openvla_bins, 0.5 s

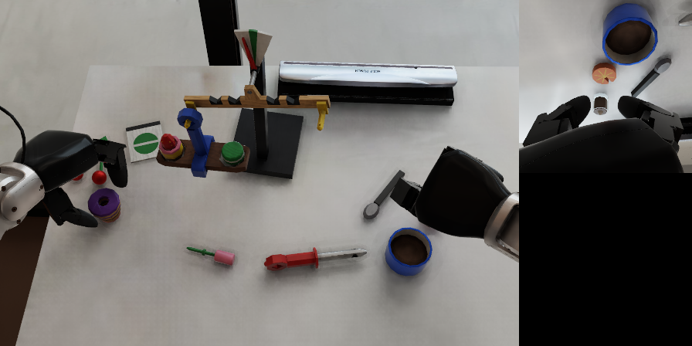R 219 31 715, 17 2 98, -96 -22 17, 31, tips -13 58 126, -14 97 123, -48 37 56. L -197 34 764, 48 63 61, 49 -77 41, 49, tips 26 56 123, 28 114 129, 51 42 48. Camera 708, -4 -50 -87

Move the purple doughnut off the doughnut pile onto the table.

128 128 128 128 128 128 96 128 128 128 128 128 128 128 128 128 128 128 128 128 128 128 150 128 128 128 128 128 128 128 128 128
